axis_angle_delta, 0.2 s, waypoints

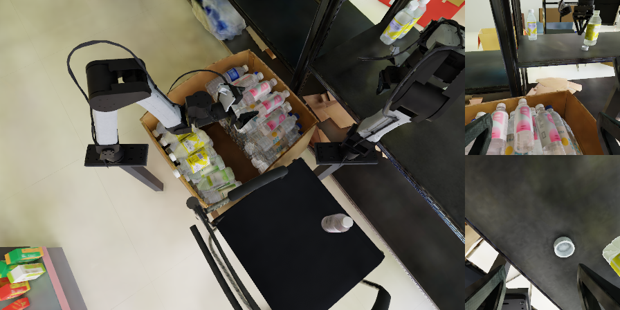R 187 -537 97, -2 -2 -100, -1 -100 2, 67. L 150 -56 100, 42 -90 -14, -91 -42 0, 97. Camera -291 2 829, 33 -1 -94, -1 -100 0

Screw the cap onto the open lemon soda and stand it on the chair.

right position: -1.8 -1.8 -2.2; rotation: 0.99 0.03 0.10 1.6; gripper: 6.8
left position: 0.0 0.1 -0.1; rotation: -0.88 -0.29 0.37 0.8; gripper: 9.8
